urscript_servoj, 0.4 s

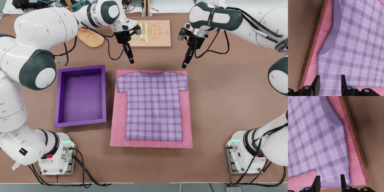R joints 45 19 -22 -111 34 104 -61, 415 -199 191, -48 27 -83, 79 -27 -55, 35. L joints -36 31 5 -91 -31 99 51, 441 100 204, -51 -25 -82, -79 -23 56, 35. Camera -87 23 1038, 35 1 -94, -1 -100 -1
servoj([0.7925, 0.3279, -0.3815, -1.9373, 0.5976, 1.8102, -1.0700]) # right
rq_move(157) # right
servoj([-0.6365, 0.5351, 0.0801, -1.5799, -0.5402, 1.7363, 0.8861]) # left
rq_move(155) # left

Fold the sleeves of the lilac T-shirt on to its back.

servoj([0.8841, 0.1396, -0.4065, -2.1752, 0.5366, 2.0450, -0.6800]) # right
rq_move(155) # right
servoj([-0.7395, 0.3009, 0.1380, -1.9353, -0.5048, 1.9989, 0.5637]) # left
